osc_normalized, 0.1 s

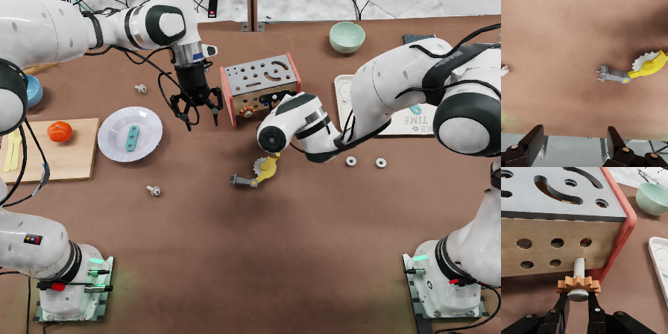R 481 -103 87, 70 -18 -69, 4 -96 29, 24. L 351 147 219, -61 -14 -78, 17 -98 4, 72. Camera -188 -2 1049, 44 2 -90, -1 -100 -2

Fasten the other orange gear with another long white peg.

[0.005, -0.008, 0.001, 0.001, 0.023, 0.041, 0.99, -0.001, -0.002, 0.001, 0.000, 0.000, 0.000, -0.60]
